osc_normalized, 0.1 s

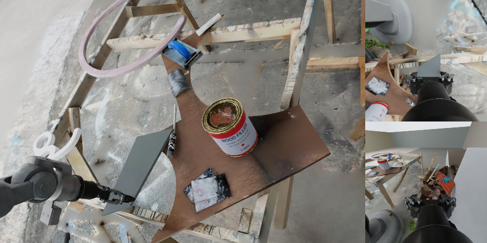R 301 -564 144, 70 39 -59, 48 -88 -1, 101. L 215 494 10, 26 1 -97, -9 100 -1, 97. Camera 207 -182 706, 30 63 -71, 47 -75 -46

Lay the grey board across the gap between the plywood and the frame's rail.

[0.000, 0.000, 0.000, 0.000, 0.000, 0.000, -1.00, 0.000, 0.000, -0.020, 0.000, 0.000, 0.000, -0.11]
